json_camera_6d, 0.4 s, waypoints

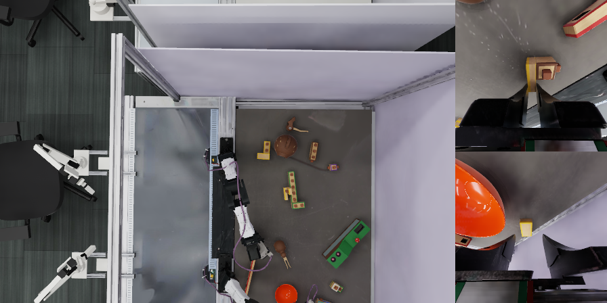R 303 841 1929, 4 4 100, 67 74 -5, 63. L 117 422 1974, 20 20 96, -74 68 1, 15. Camera 2009, -3 -2 -100
{"right": {"position": [0.303, 0.841, 1.929], "rotation": [0.743, -0.669, -0.001, 0.668, 0.742, -0.054], "gripper": 0.063}, "left": {"position": [0.117, 0.422, 1.974], "rotation": [0.647, 0.707, -0.287, -0.736, 0.677, 0.010], "gripper": 0.015}}

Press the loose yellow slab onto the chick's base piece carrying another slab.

{"right": {"position": [0.296, 0.838, 1.931], "rotation": [0.746, -0.666, 0.000, 0.666, 0.745, -0.047], "gripper": 0.049}, "left": {"position": [0.118, 0.422, 1.973], "rotation": [0.655, 0.703, -0.279, -0.731, 0.682, 0.001], "gripper": 0.000}}
